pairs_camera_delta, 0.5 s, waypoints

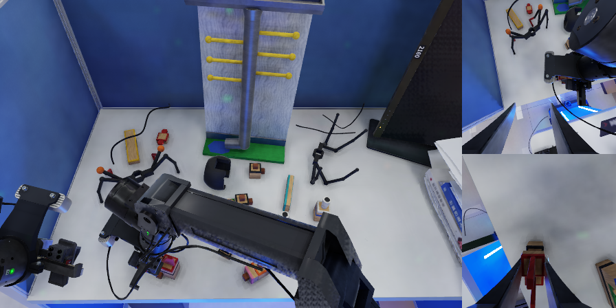R -162 212 658, -26 56 78, 31 -72 62, 31. L -274 151 508, 14 11 98, 97 20 -16, 50. Camera 703, 1 -65 -76

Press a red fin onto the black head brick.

R: position x=+2 y=+3 z=+4 rotation rx=+0.1 ry=+0.0 rz=+0.1 grip=-31 | L: position x=+0 y=+0 z=+0 rotation rx=+0.1 ry=+0.0 rz=+0.0 grip=+1
